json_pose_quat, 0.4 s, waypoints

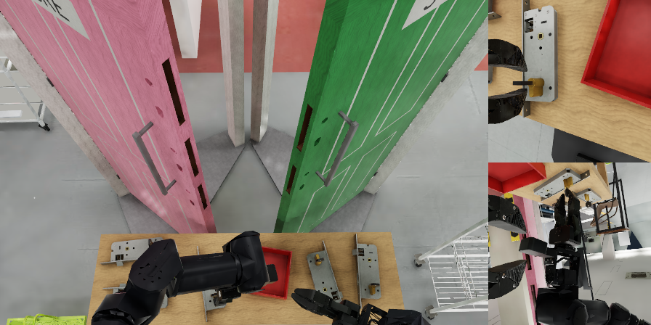R 290 -142 58, 43 90 5, 11 -10 99, 42. L 318 86 -87, -4 32 -95, -99 -14 0, 30. Camera 149 -3 1148, 44 -1 -90, -4 -100 0
{"right": {"position": [0.290, -0.142, 0.058], "rotation": [0.106, 0.200, 0.661, 0.715], "gripper": 0.042}, "left": {"position": [0.318, 0.086, -0.087], "rotation": [0.108, -0.744, 0.648, 0.121], "gripper": 0.030}}

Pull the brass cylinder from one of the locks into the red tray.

{"right": {"rotation": [0.106, 0.200, 0.662, 0.715]}, "left": {"position": [0.313, 0.084, -0.091], "rotation": [0.106, -0.744, 0.649, 0.120], "gripper": 0.000}}
